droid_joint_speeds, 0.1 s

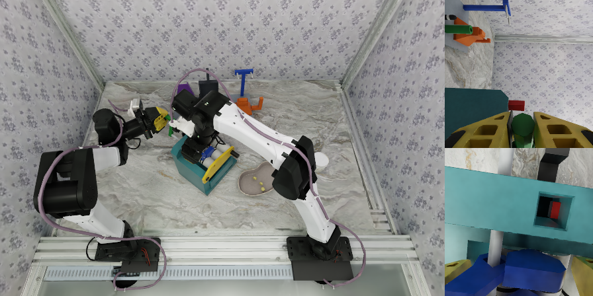R joints 52 127 128 -77 -2 -8, 291 77 169, 12 20 -97, 87 -50 0, 76. L joints 5 96 39 55 66 -90, 391 193 211, 51 -86 -3, 5 -1 100, 15. Camera -112 -3 855, 50 1 -86, 0 -100 -1

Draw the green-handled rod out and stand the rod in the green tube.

[-0.01, -0.01, -0.01, 0.02, 0.00, -0.01, 0.20, 0.00, 0.00, 0.00, 0.00, 0.00, 0.00, 1.00]
